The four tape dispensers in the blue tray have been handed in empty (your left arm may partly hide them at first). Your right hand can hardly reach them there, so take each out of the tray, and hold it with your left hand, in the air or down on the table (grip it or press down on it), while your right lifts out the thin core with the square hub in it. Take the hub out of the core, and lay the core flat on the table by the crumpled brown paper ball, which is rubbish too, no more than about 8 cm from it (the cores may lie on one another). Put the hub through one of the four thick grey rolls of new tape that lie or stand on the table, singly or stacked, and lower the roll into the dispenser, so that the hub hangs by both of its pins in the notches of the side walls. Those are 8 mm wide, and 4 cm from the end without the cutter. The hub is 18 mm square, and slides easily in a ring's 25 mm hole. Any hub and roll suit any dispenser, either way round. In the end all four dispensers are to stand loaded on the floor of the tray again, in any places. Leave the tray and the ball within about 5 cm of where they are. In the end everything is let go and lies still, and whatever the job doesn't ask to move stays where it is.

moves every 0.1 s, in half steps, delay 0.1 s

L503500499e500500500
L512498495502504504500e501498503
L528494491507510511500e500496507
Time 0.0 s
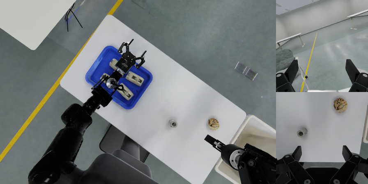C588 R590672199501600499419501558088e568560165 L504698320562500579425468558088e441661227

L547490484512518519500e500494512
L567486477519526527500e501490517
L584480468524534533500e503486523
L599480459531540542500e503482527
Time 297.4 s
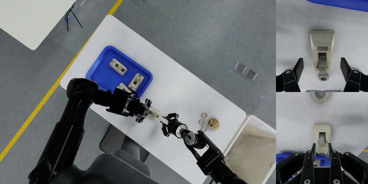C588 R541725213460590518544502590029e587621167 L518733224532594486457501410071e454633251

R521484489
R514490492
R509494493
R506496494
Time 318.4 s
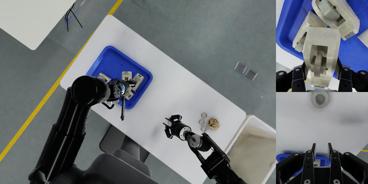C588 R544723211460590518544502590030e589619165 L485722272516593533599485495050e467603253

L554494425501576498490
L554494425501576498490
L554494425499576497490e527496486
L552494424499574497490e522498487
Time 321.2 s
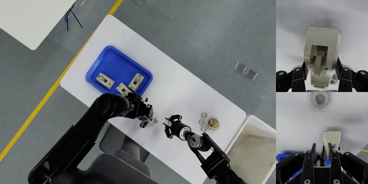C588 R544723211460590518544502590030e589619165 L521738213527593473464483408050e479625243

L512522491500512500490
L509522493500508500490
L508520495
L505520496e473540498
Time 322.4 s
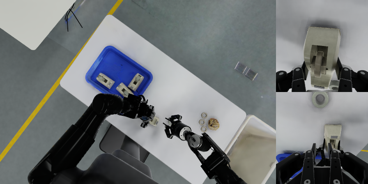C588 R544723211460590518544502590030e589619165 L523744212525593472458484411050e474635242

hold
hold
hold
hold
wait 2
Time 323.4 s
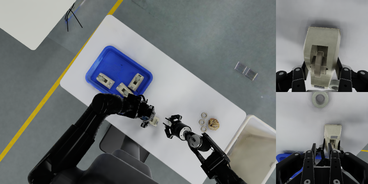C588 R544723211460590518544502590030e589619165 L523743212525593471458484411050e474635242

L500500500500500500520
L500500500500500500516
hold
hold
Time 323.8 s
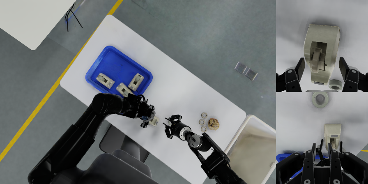C588 R544723211460590518544502590030e589619165 L523743212525593471458484411067e473634242

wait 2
L485504505504500486500
L473506510506498474500
L468506511508498470500
L461508514508496467500
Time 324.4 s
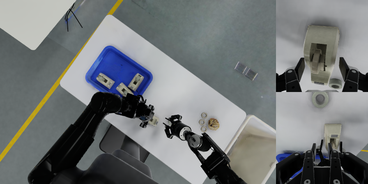C588 R544723211460590518544502590030e589619165 L522744213531591473457488410067e470635244

L462506513507496469500e422520526
L465506512506496471500e422522521
L469504509506498474500
L474502508505498475500
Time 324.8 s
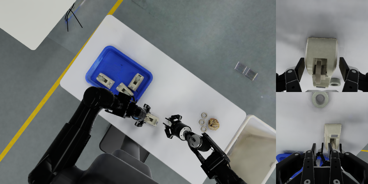C588 R544723211460590518544502590030e589619165 L518744214540589476457495410067e464636246

L480502507505498480500
L481502505502498485493
L481502505501498491493
L482502503500498496492
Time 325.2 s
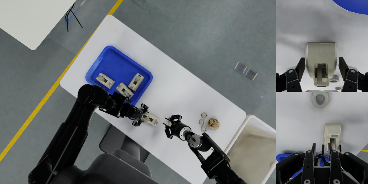C588 R544723211460590518544502590030e589619165 L516744215547585478457500410064e459638247

L485502502499498497495e477508503
L488502500e481506500
L493502500
hold
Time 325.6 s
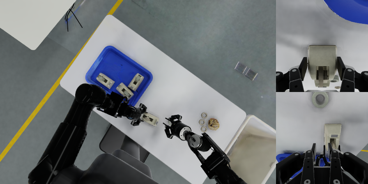C588 R544723211460590518544502590030e589619165 L514745215549585478458501409058e456638248

hold
hold
hold
L498500499500500500460
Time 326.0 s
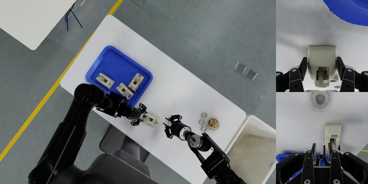C588 R544723211460590518544502590030e589619165 L514745215549584478458501409058e455639248

L498500499500500500460
L499500497500502500460
L499500497500502500460
L501500498500502500460
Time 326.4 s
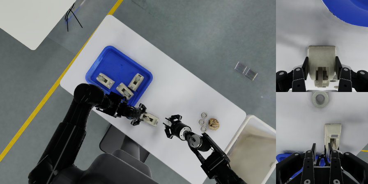C588 R544723211460590518544502590030e589619165 L514745216549584479458501409049e455639248

L501502498
L501504498
L501504498
L500504500
L500504500
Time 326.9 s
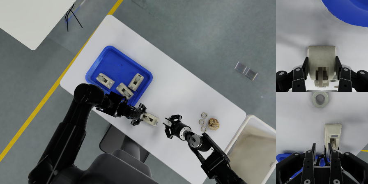C588 R544723211460590518544502590030e589619165 L514745216549584478458501409049e455639248

L500504500
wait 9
R488502500
R479506499
R469510500
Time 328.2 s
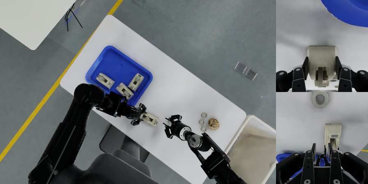C588 R544723211460590518544501590030e589619165 L514745216549584478458501409050e455639248

R461514500
R456516500
R453518500
R453518500
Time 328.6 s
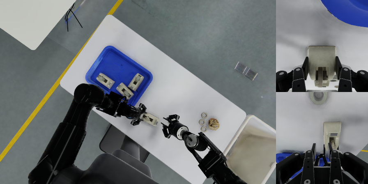C588 R541724212460590518544501590030e588620166 L514745216549584478458501409050e455639248

R452518499
R452518499
R452518499
R452518499
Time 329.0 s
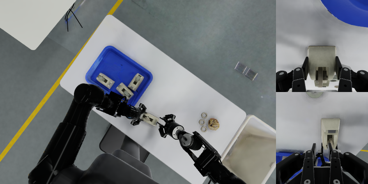C588 R536726212460590518544501590030e586623168 L514745216549584478458501409050e455639248

R453518500
R453518500
R455518501
R462514501
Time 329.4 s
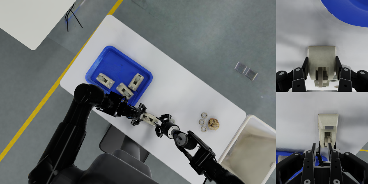C588 R531728212460590518544501590030e583625169 L514745216549584478458501409050e455639248

R464514502
R465514500
R469512500
R469512500
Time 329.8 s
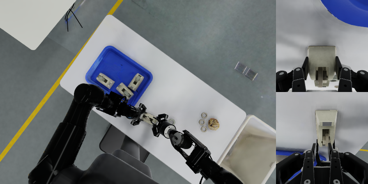C588 R527730212460590518544501590030e581628170 L514745216549584478458501409050e455639248

R471512501
R471512501
R474510501
R478512501
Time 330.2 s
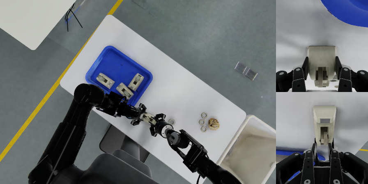C588 R524731212460590518544501590030e580629171 L514745216549584478458501409050e455639248

R481514500
R484516500
R486516501
R488514500
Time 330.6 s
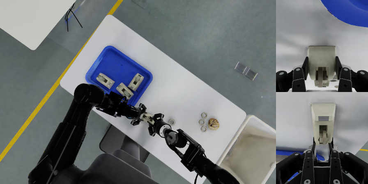C588 R521732212460590518544501590030e578631172 L514745216549584478458501409050e455639248

R490514501
R493514500
R493514500
R494512499
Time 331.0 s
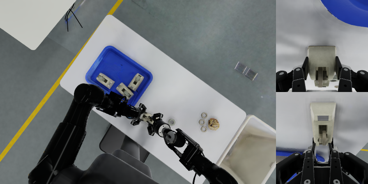C588 R521734212460590518544501590030e577632172 L514745216549584478457501409050e455639248

R494512499
R496512500e496518491
R496512500e496518491
R496510500
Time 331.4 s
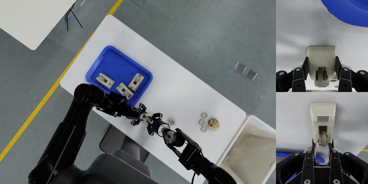C588 R520735212460590519544501590030e576633172 L514745216549584478457501409050e455639248

R497510498
R497508498
R496510500
R496510500
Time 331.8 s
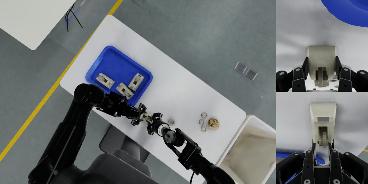C588 R520736213460590519544501590030e576635171 L514745216549584478457501409050e455639248

R494510499
R494508499
R494508499
R494506499
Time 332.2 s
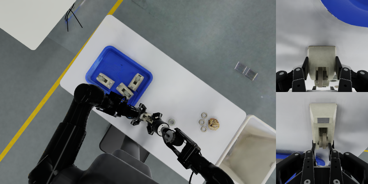C588 R520737213460590519544501590030e575635171 L514745216549584478457501409050e455639248

R496504500
R496504500
R497502498
R497502498500498500471
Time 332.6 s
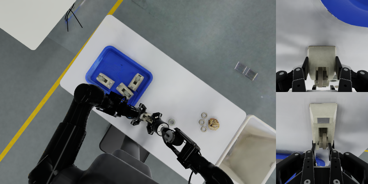C588 R520737213460590519544501590030e575636171 L514745216549584478457501409050e455639248

R497500498500500500471
R498500499500500500484e501508494
R498500499500500500494
R500500500500500500494
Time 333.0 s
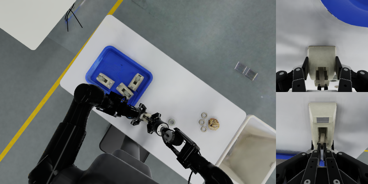C588 R519737213460590519544501590008e575636171 L514745216549584478457501409050e455639248

R501500498500500500494
hold
hold
hold
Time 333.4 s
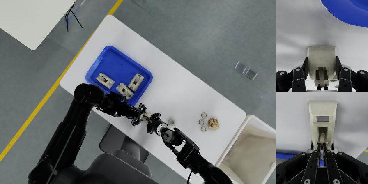C588 R519737213460590519544501590008e575637171 L514745216549584478457501409050e455639248

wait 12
R499496502
R499490502
R499486502
R501484503
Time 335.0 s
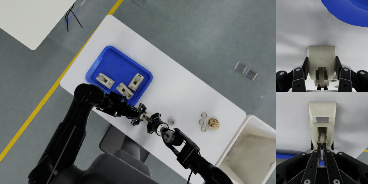C588 R519737212460590519544501590008e575636171 L514745216549584478457501409050e455639248

R504482505
R503482507
R503480507
R502480504 Le488510497
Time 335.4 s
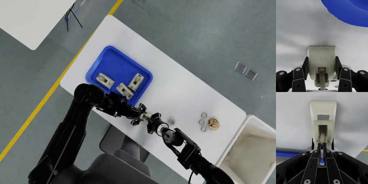C588 R519735213460590519544501590008e576635171 L514745216549584478457501409050e455639248

R501478503 Le486510496
R500478500
R500472500
R502466501
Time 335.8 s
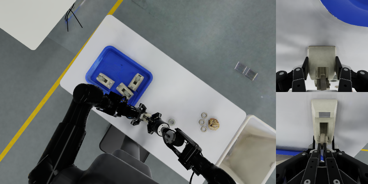C588 R519733213460590519544501590008e577634171 L514745216549584478457501410050e454639248

R505462503500506500494
R509462508500510500494
R515464514500516500494
R520466517501522503494
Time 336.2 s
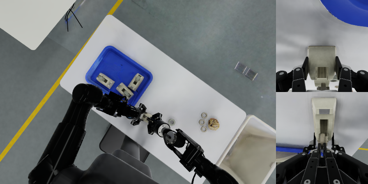C588 R520729214460590519546501589008e579632170 L514745216549584478457501410050e454640248

R522472518501524503494 L495492501502498501517
R522476518502524501494e515482495 L492482502502498501517
R520482517502522501494e513482498 L488470505500498500515
R518484513502522501494 L488460512500498500505e473472521
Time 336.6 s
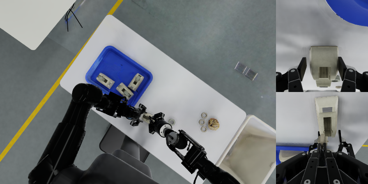C588 R522726216461589523553501585008e581631169 L513744214549584477457501410063e453639248

R520486514502520501494 L490454517
R520486514502520501494 L492452518502496497500
R521486515502522501494 L493448519502496497500
R520488514502520501494e508484502 L494454518503494495500
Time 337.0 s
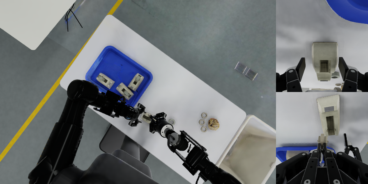C588 R524724217463589527559500581008e582629169 L511740215549584477457500410065e450636250

R519486516501522503494e507482504 L499454521502490489500
R520486517501522503494 L506454525500486484500
R520486517501522503494 L510454527500484481500
R522486518502524501494 L519456530499478474500
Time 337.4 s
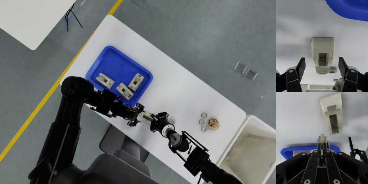C588 R526723219465588531566500575008e583628169 L510735217553582479460502408065e446633252

R524484519502526501494 L524458533498474468500
R524484519502526501494e506486501 L527462532496472467500
R524484519502526501494e506484501 L529464533495468465464
R525484517501526503494 L532464536496466463464
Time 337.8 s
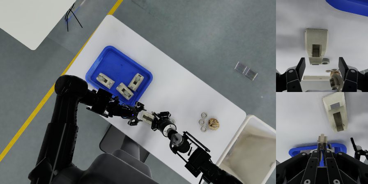C588 R528721221468588535573500568008e584627168 L513730220563576483469505405055e441633252

R525486517502524501494 L531466535496466463475
R525484517502526501494 L531466537496466463492
R524484519502526501494 L532466540497464461500
R521482519502526501494e503486502 L529468541496466463500
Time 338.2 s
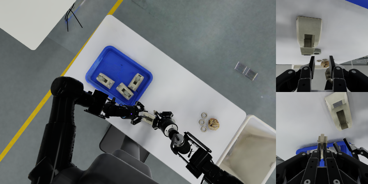C588 R530720222470588538579500562008e584626168 L516727222574567489480506402030e437636251

R522484518501526503494e502486504 L531468542496464463500
R524484519501526503494 L531468542496464460500
R524486519501524503494 L529468541496464463500
R524484519502526501494 L529468541497464461500
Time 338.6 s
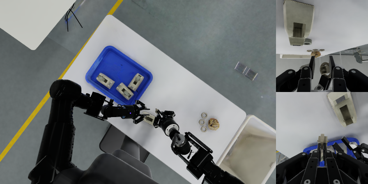C588 R532718225474587541585500552008e585624168 L519723227584554500496506400030e434641248

R524484519502526501494 L531468537496464460500
R523482520503526502494 L530468536496466463500e470554452
R522482518503526502494e502492501 L529470533496470467500e473552451
R520484517501524503494e502490501 L528472531497474470500
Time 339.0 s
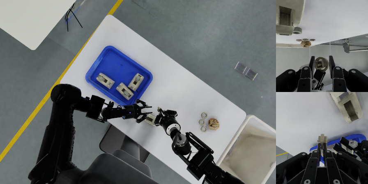C588 R535716227478587545590500544008e585624168 L523719230591541510509504400030e432646244

R520486514501522503494 L528476528498476476500
R520488514502520501494 L524480526498480480500
R518490513502518501494 L524484522499484486500e488532465
R515488514502518501494 L524486519500488488500e490526471
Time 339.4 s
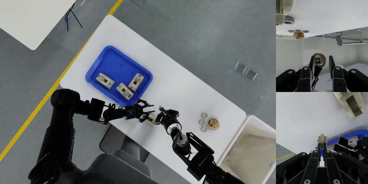C588 R537715228481587546593501537008e585623168 L525717232593533516516502401030e430650240

R513488513502516501494 L524488514500490493500
R512490512501514503494 L523492512499494495500
R511492509501514503494e500492504 L522492511500494496500
R511492509501512503494e500490504 L520494510
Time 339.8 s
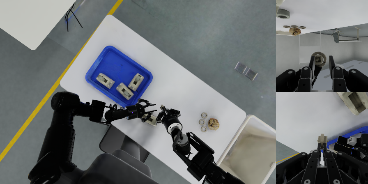C588 R538714230484586548595501531008e585623168 L528715233594530519519501402030e430652237

R509494508502510501494 L515496509
R509494505500508500494 L514496508e497510486
R506494506500508500494 L514496508e495510488
R504496505500506500494 L512496507
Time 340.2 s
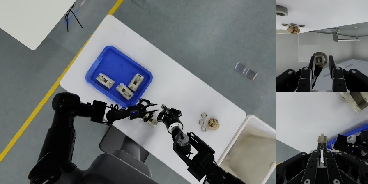C588 R539713231485586549596501527008e585622168 L530714234594529520520500402030e430653236

R504496505500506500494 L512498507
R502496504 L510498506
R501494505502506501494 L510498506
R501494505 L510498506
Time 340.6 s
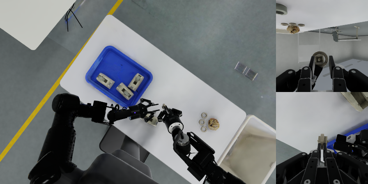C588 R540713231487586549597501525008e585622169 L532714234594529520520501402030e430654236

R501494505e497488510 L509498505
R501496505501506503494e497486510 L508498507
R502496504 L508498507
R501498503 L509498508
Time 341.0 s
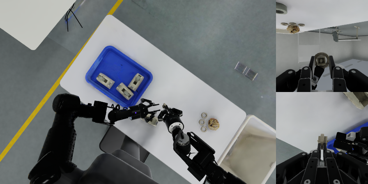C588 R540712232488586550597501523008e585621169 L532714234594529520520500402030e430654235

R501496503500504500494 L509498508
R502496504 L511498509
R502496504500504500494 L511496509
R502498504 L509496508
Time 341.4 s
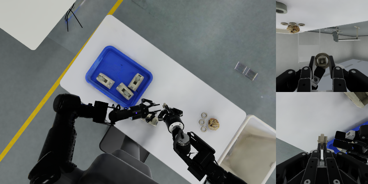C588 R541712232488586550598501521008e585620170 L533714234594529520520500402030e431654235

Re497488510 L507498509
Re497488510 L505498508
L504498509
L504498509
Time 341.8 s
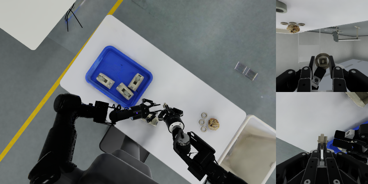C588 R541711232489586550598501520008e585620171 L534713234594529520520500402030e431654235

L502498508
L500500507
L500500504
hold
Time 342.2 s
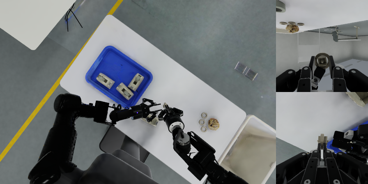C588 R541711232489586550598501520008e584619171 L534713234594529520521501402030e432654235

hold
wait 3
L505500499488500497500
L513500498477500496500
L513500498475500495500
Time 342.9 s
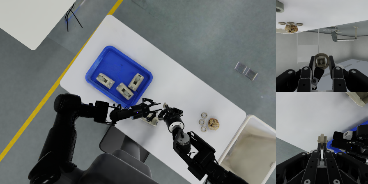C588 R541711232489586550598501520008e584619171 L534713235593529521522500402030e432654235

L517498499478500494500
L519496500480500495500e498512485
L520496502484500495500e497514482
L520498502488500497500
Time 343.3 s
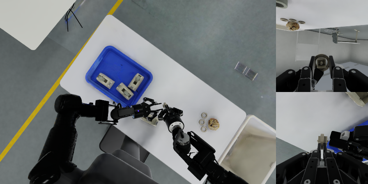C588 R541711232488586550598501520008e584619171 L537713236594529518522490403030e432655235

L519502500491500499500
L514502499
L510502499
L505502499
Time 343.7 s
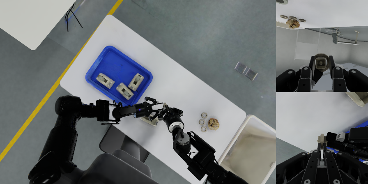C588 R541711232489586550598501520008e584619171 L538713236594529518522487403030e432656233

L502500497
L502500497498500499495
L500500496498500499495
L500500496498502499490
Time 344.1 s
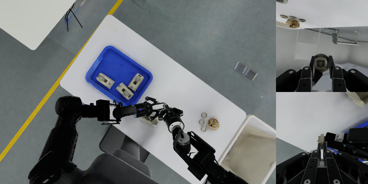C588 R541711232489586550598501520008e584619171 L539713236594529517522487403027e433656233

L499502497500500500490
L500500500500500500490
L500500500500500500490
L500500500500500500492
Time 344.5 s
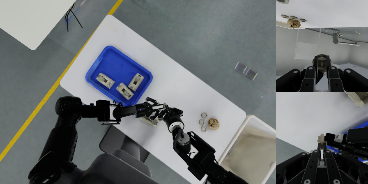C588 R541711232489586550598501520008e584619171 L539713236594529517522486403017e433656233

L500500500500500500495
L500500500500500500495
L500500500500500500505
hold
